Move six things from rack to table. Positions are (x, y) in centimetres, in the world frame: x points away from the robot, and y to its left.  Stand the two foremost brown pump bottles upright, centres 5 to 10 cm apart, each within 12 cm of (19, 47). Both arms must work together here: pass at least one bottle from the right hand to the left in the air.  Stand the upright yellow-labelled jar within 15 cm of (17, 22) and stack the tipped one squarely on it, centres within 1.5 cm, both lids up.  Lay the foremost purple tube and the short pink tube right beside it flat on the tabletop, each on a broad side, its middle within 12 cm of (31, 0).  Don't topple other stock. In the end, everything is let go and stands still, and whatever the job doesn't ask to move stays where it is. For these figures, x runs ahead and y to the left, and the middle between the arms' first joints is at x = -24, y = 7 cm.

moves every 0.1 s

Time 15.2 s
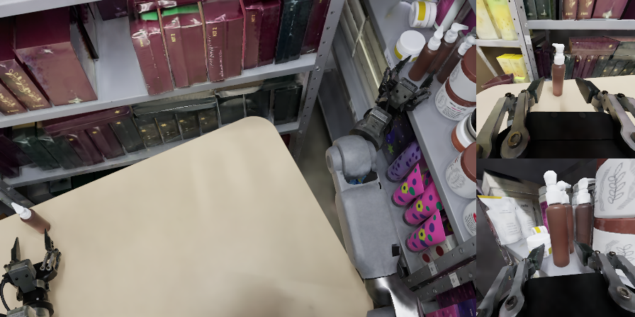C567 R606734410562500579579500438061e576757264 L380771318471526592595500530063e401739159

L502497492
L500499497
L499500499
L498500499
L498500499
L499500499
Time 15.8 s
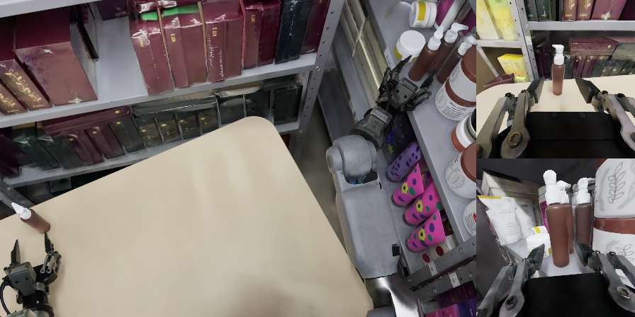C567 R606734410562500579579500438061e576757264 L380770317471526592595500530063e401738158

hold
hold
hold
R501500500500499500460
R501500500500499500460
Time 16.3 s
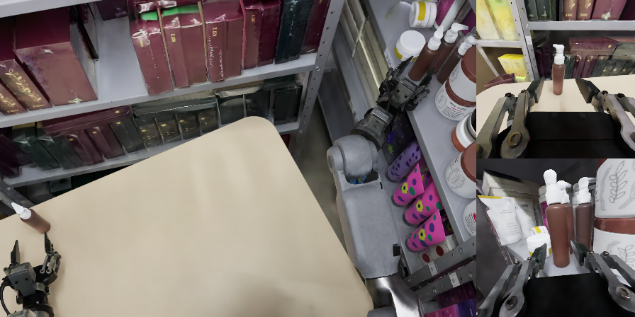C567 R607734410561500579579500439044e576757264 L380771317470526592595500531063e401738158

R501500499500500500460
R499500500500500500466
R499500500500500500466
R499500500500500500466
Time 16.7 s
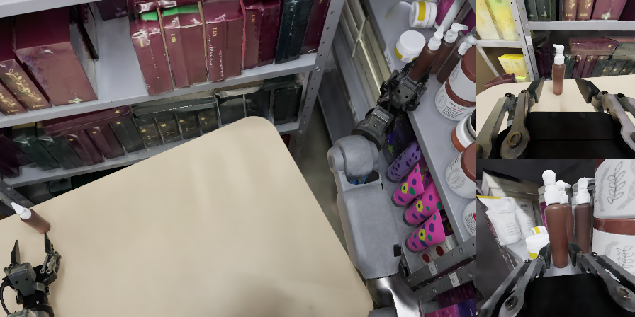C567 R607734410562500579579500438035e577757264 L380770317470526592595500531063e401738158

hold
L501500500
R499499500 L509499503501503500500
L517497505502505500500
R497496496 L528495508503509500500
R495493493 L537494511504511500500
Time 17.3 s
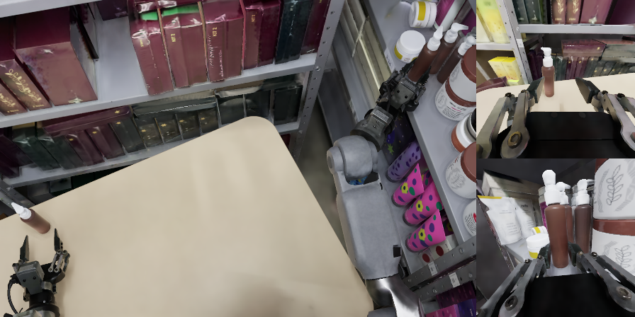C567 R606733409562500579579500438035e576757263 L388769319478523595597500522063e400737158

R488491485 L542493513505513500500
R482491478 L546491514505514500500
R471493470501497500490 L544491514505514501500
R462496464501495500490 L545491515506514501500
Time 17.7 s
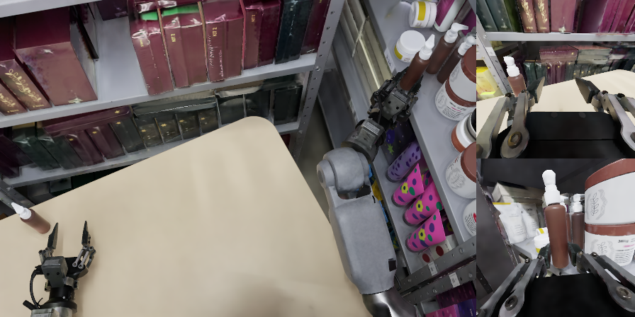C567 R598731400560500580580500440035e576760256 L406765324497516599600499503063e397738161

R452502460500492500490 L544491515504514501500
R445505460500488500490 L544491514503515500500
R439508459500485500490 L543487514502517501500
R436510459500484500490 L541486514500518501500
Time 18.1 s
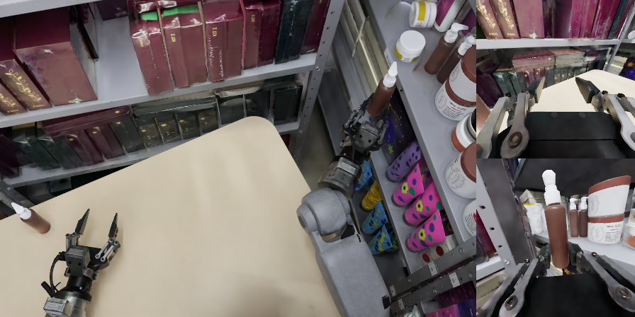C567 R575733384546500589589500454035e577764240 L424761329520513597598500480063e391739169

R434511459500483500490 L539484514499519502500
R435511460500483500490 L539483514498519502500e478501531
R433513465500481500490e508497461 L538482514498519502500e480502535
R431515469500480500490e509495467 L538481514498520502500
